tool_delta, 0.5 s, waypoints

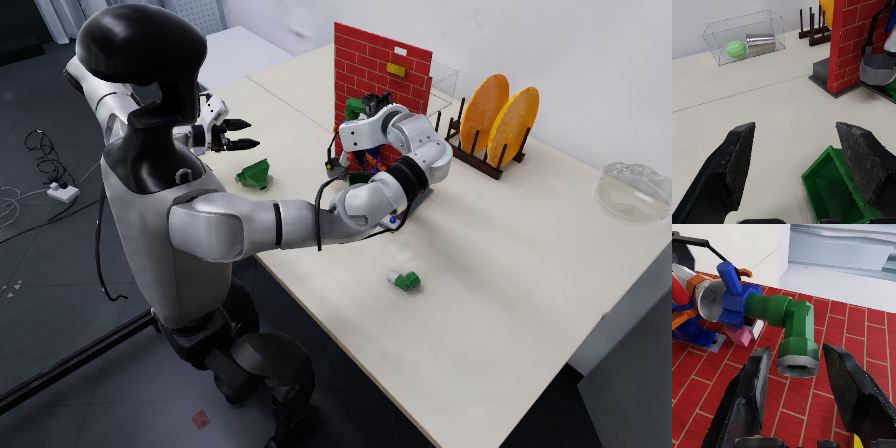R 60 435 718, -35 26 90, -23 -95 19, 37. L -193 563 833, 85 26 46, 43 15 -89, 59. Camera 683, 0 72 70, 100 0 0

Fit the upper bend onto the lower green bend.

R498501455505494497499 L500500500500500500501
